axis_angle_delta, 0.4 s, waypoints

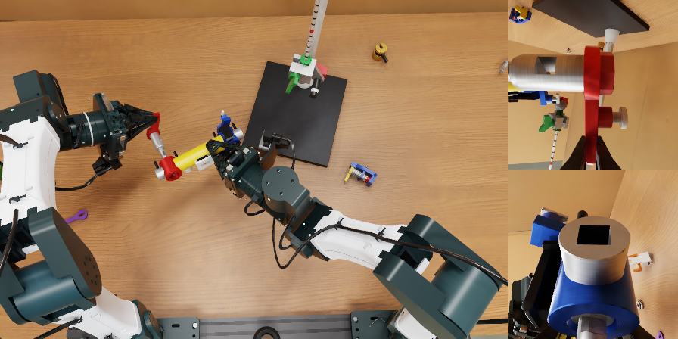R 327 107 184, 68 72 -14, -11 -9 -99, 28. L 380 218 215, 35 -85 -40, 88 44 -16, 7. Camera 34 43 928, 32 -1 -95, -3 -100 0

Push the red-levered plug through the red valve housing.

right position: 0.0 0.0 0.0; rotation: -0.10 0.51 0.85 0.1; gripper: 0.0
left position: -0.3 -0.6 -0.1; rotation: 0.63 0.57 -0.52 2.0; gripper: 0.0
